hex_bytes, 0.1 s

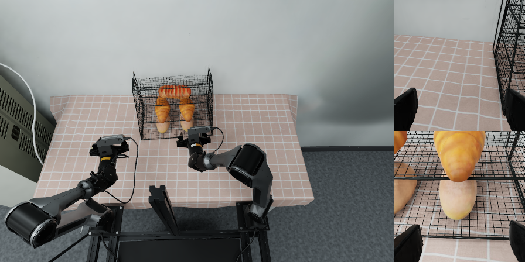R -6 916 515, -13 52 84, 99 0 16, 79. L -329 844 448, -15 36 92, 99 1 16, 80. Camera 1003, 2 87 50, 100 -2 0

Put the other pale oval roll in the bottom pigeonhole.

done
